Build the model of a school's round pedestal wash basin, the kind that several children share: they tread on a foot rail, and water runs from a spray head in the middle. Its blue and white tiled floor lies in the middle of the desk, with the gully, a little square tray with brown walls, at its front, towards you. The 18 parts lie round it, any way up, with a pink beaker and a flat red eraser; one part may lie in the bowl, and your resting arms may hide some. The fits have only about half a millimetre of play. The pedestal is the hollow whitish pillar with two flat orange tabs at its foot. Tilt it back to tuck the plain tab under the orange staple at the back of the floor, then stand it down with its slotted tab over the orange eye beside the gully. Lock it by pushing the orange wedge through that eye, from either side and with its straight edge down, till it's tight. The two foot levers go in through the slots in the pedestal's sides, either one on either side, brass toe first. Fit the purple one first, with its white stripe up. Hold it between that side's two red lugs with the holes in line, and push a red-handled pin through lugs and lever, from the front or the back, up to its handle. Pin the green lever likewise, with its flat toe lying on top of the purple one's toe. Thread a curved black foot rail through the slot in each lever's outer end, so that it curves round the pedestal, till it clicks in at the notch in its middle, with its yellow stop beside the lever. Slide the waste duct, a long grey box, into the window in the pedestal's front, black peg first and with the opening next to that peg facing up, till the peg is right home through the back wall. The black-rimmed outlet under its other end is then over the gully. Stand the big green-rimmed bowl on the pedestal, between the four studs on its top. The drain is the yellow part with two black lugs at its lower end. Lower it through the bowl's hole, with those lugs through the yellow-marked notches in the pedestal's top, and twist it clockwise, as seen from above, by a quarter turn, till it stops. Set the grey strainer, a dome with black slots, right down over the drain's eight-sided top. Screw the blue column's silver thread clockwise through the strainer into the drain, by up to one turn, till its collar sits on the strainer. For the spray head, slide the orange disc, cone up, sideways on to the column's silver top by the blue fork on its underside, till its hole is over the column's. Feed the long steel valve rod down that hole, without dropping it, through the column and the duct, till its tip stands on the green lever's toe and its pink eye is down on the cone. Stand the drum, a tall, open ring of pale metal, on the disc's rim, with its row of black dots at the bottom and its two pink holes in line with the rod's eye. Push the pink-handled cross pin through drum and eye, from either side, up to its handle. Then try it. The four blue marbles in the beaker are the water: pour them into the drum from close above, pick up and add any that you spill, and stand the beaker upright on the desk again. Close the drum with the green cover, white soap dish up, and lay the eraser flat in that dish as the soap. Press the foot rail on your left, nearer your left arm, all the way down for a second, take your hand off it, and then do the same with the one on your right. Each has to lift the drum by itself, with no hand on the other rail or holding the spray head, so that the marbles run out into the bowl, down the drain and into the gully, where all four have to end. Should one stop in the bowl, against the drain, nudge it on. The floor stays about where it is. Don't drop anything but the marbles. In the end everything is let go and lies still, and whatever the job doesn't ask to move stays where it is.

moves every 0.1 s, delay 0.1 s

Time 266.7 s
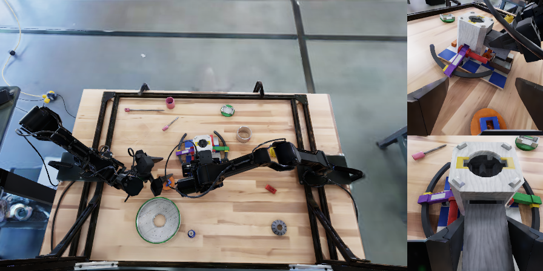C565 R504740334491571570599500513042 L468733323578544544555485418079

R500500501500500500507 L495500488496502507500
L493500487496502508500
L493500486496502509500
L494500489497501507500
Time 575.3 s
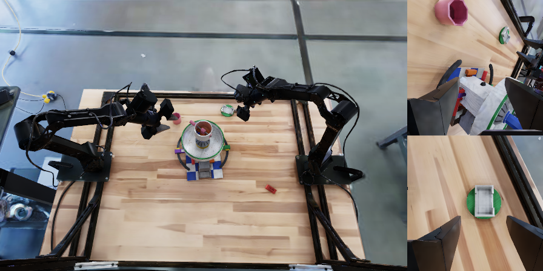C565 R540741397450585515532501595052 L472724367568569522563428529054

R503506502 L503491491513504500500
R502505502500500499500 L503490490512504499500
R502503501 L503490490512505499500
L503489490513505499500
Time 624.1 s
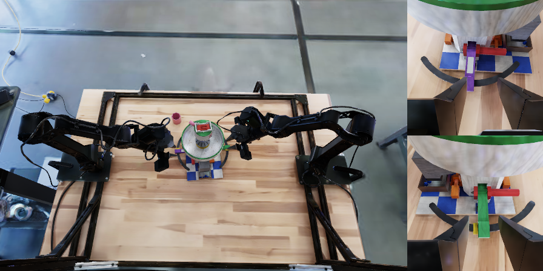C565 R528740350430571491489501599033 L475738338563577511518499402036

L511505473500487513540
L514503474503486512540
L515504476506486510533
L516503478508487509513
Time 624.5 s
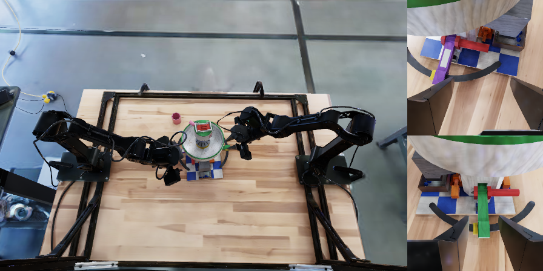C565 R528740350430571491489501599033 L480741327546586524536507407076

L516501482510489507500
L514499486510492504500
L509499492507495502500
L508499493506497501500
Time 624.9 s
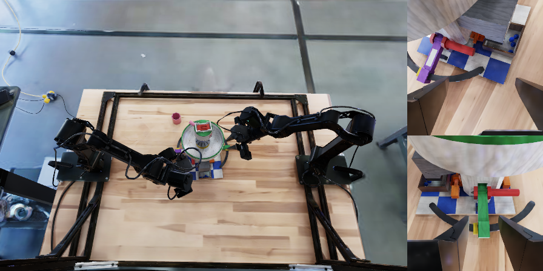C565 R528740350430571491489501599033 L485741321536584540545521414079

L509499494506497501500
L508498494506497500500
L506498496505498500500
L506497496504498500500
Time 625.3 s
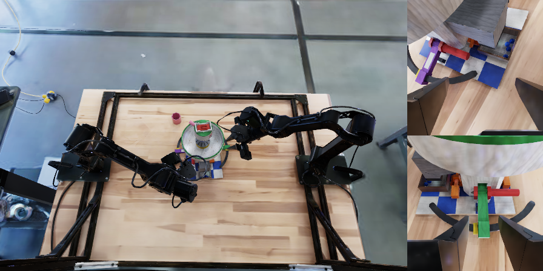C565 R528740350430571491489501599033 L487741319534581548548529417079

L506497496503499500500
L504498497503499500500
L504499498503499500500
L505497498503499499500
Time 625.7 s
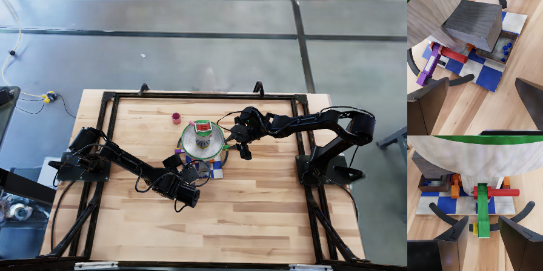C565 R528740350430571491489501599033 L489741318533579552549533419079

L505498498503499499500
L504498498
L502499499
hold
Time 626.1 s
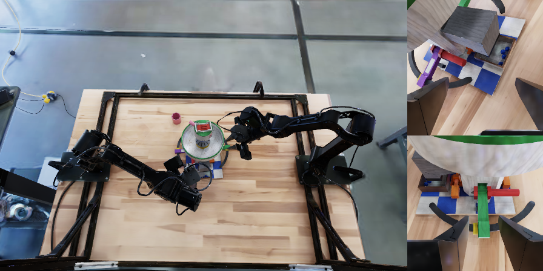C565 R528740350430571491489501599033 L490740317533577554550534421079

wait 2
R499504500
R499508500
R499510499
R498509500500501501500
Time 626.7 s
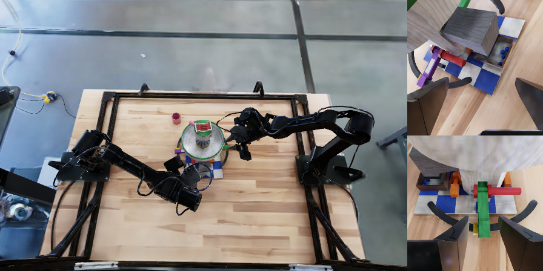C565 R527743350430571491489501599033 L490740317533577554550534421079

R499506500
R500505500
R499506500
R500506500
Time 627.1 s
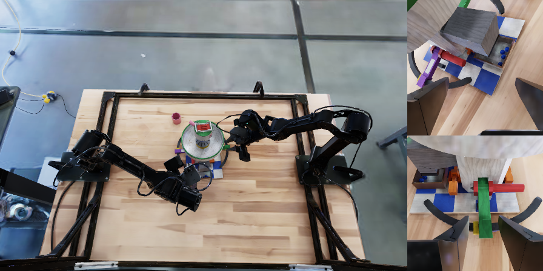C565 R527746350429570492490501599033 L490740317533577554550534421079

R500505500
R500506500
R499506500
R499505501
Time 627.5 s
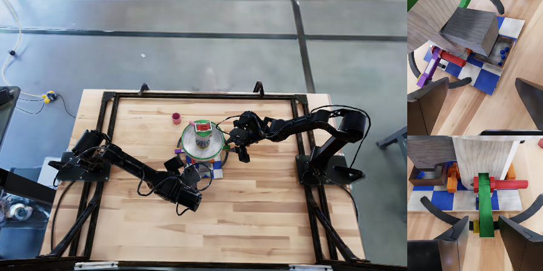C565 R527748350429570492490501599033 L490740317533577554550534421079

R500504500
R500505500
R500505500
R500505500
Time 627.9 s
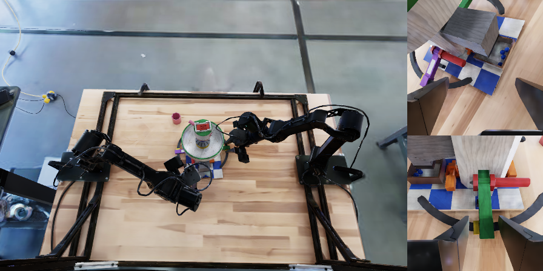C565 R527749350429570492490501599033 L491740317533577554550534421079

R500504500
R499504500
R499505500
R499504500
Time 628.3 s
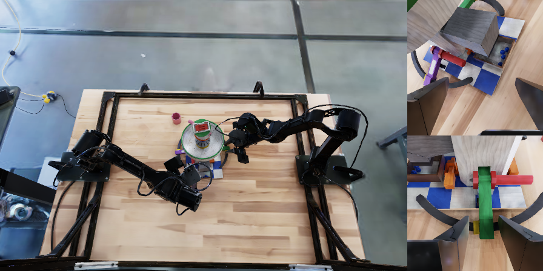C565 R526751350429570492490501599033 L490740317533577554550534421079

R500504500
R500505500
R500505500
R500503500
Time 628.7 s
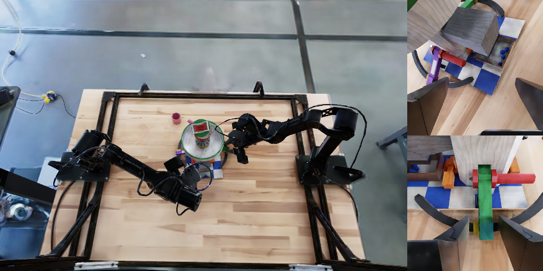C565 R526752350429569492490501599033 L490740317533577554550534421079

hold
R501502499
hold
hold
hold
hold
R501502500
R501502500
R501502499
hold
hold
hold
R501502500
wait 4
R501499499
R502496499
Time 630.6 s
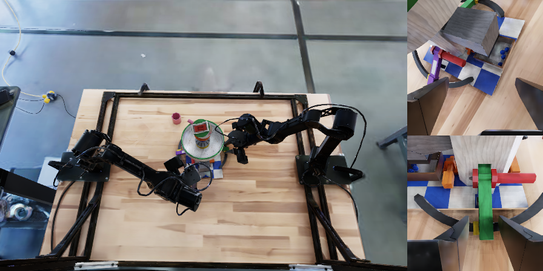C565 R526752350428569492490501599033 L490740317533577554550534421079

R502491500
R502487501
R502483501
R502481500
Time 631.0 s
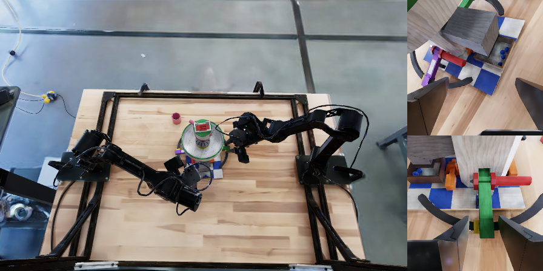C565 R527748350429570492490501599033 L490740317533577554550534421079

R507475501
R513470501
R521467503500500500540
R525468504500500500540
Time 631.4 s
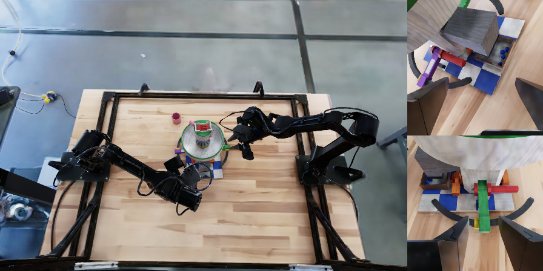C565 R532737350429570492490501600045 L490740317533577554550534421079

R516482502500500500534
R505494501500500500515
R500499500500500501505
hold
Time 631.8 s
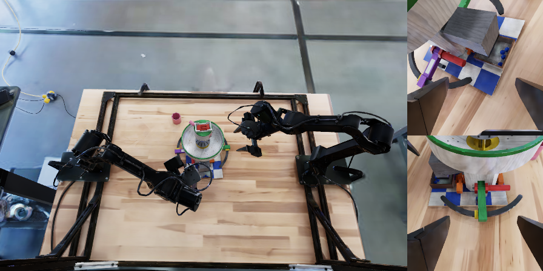C565 R536732350429570492490501599078 L490740317533577554550534421079

hold
hold
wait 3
L494494499500501501500
L489488497499502502500
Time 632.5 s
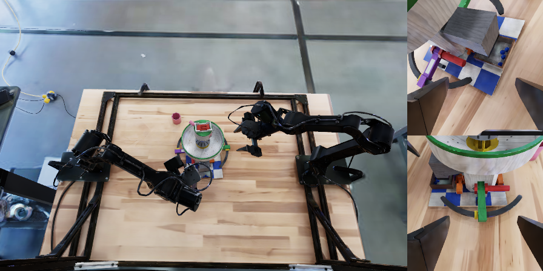C565 R536732350429570492490501599078 L490739317533577554550534420079

L482480499496505506500
L478474503493507510500
L478476509492509513500
L482480512491510513500
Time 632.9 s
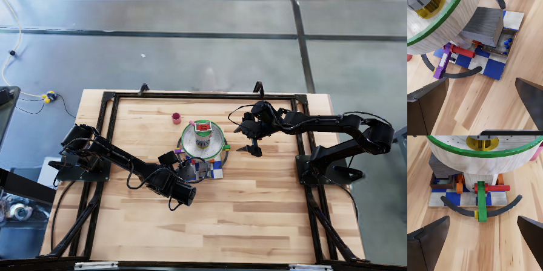C565 R536732350429570492490501599078 L482730319527585546539534414079

L486483513490512512500
L488484513489512512500
L489485514489512511500
L491485514488513509500
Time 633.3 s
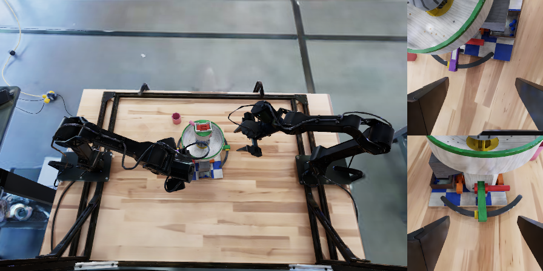C565 R536732350429570492490501599078 L477724324518594529520526405079

L492485514487514506500
L493484513487514505500
L494483513487514503500
L495483514486514501500
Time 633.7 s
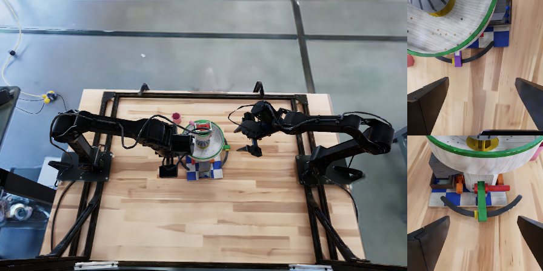C565 R536732350429570492490501599078 L474718330513599509500509400079

L496482514487515497500
L497481514487515496500
L498480514488514494500
L499480515489514492500
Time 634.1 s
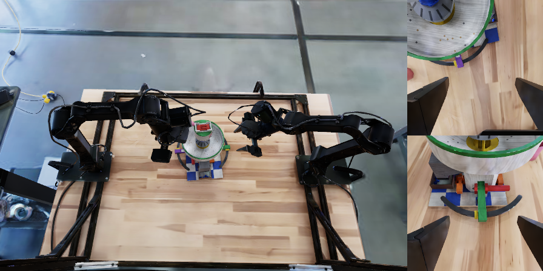C565 R536732350429570492490501599078 L473710336517598488481491402079

L500480515490513489500
L500479516491513488500
L501479517492512486500
L502479518493512485500
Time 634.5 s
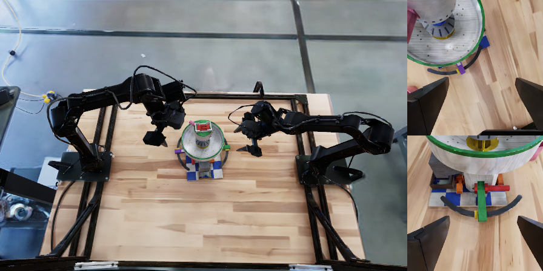C565 R536732350429570492490501599078 L473702343528591471462483409079

L503480520495511484500
L503481520497510483500
L504482522498509482460
L505483523499508482460
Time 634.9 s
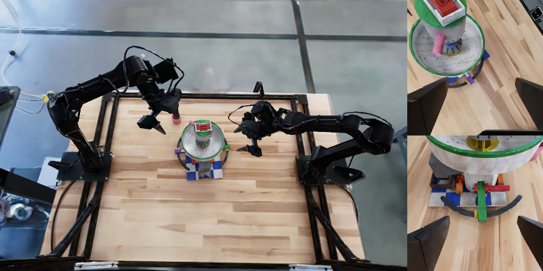C565 R536732350429570492490501599078 L474694351543581460446488417068

L508488525501507483460
L510492526502507483460
L514503522502505488465
L516513517501503493480
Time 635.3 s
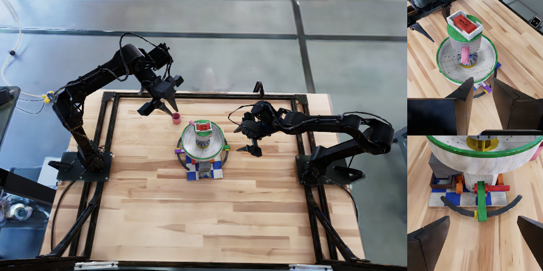C565 R536732350429570492490501599078 L478691361557570456437502422002

L516518506500501499500
L513517500500500501500
L508511498
L506509497
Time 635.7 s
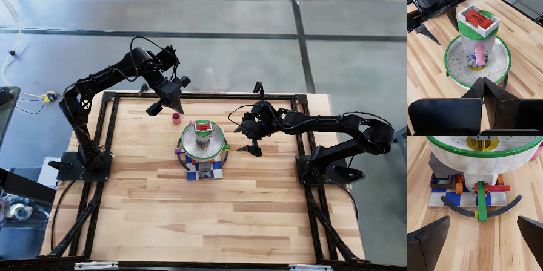C565 R536732350429570492490501599078 L484698362557570456437502422000

L507507496
L507507496
L505505497
L504506497
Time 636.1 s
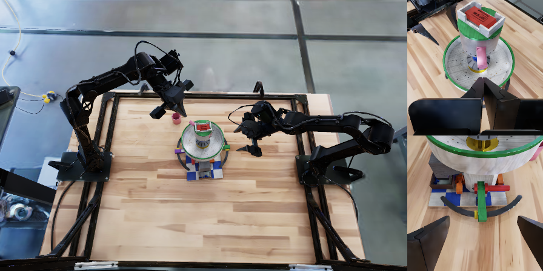C565 R536732350429570492490501599078 L486700360557570456437502422000

L504505497
L503504498
L502503498
L503504498
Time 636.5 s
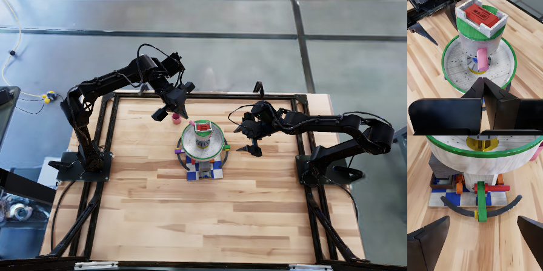C565 R536732350429570492490501599078 L487702359557570456437502422000

L503504497
L502503498
L501502499
hold
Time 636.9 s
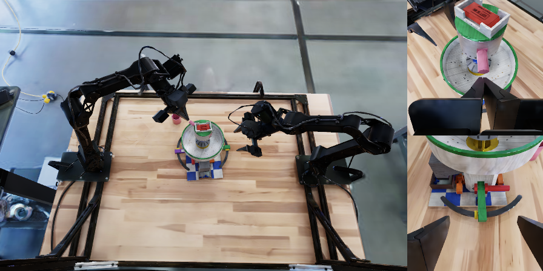C565 R536732350429570492490501599078 L488703359557570456437502422000

hold
hold
L497499502
L495497503
L491493507
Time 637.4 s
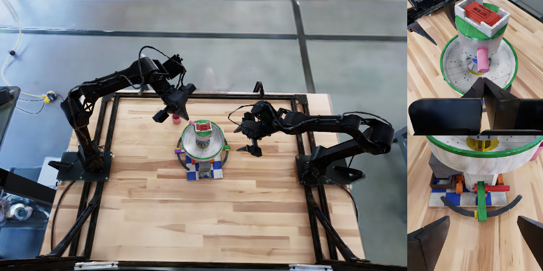C565 R536732350429570492490501599078 L487703359556570456437501422000

L488491509
L488492509
L489493508
L490493508
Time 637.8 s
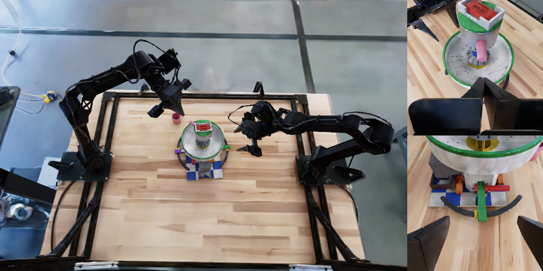C565 R536732350429570492490501599078 L482700363556570456437502422000

L491494507
L493496506
L494495505
L496497503
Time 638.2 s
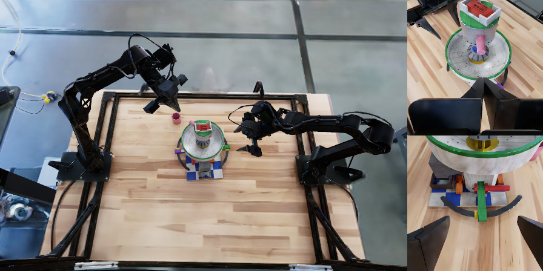C565 R536732350429570492490501599078 L479697365556570456437502422000

L496497503
L496497503
L498497502
L498498503
